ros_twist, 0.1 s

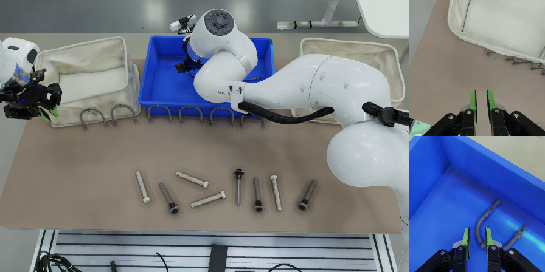R 721 80 40, 41 28 -87, 55 -83 -1, 25. L 438 412 188, 20 1 -98, 48 -87 9, 17. Camera -1 0 853, 49 3 -87, 2 -100 -2

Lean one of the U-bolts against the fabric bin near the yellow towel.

right_twist: {linear: {x: 0.004, y: 0.005, z: -0.008}, angular: {x: 0.00, y: 0.00, z: 0.00}}
right_gripper: {position: 0.025}
left_twist: {linear: {x: 0.000, y: 0.000, z: 0.000}, angular: {x: 0.00, y: 0.00, z: 0.00}}
left_gripper: {position: 0.017}
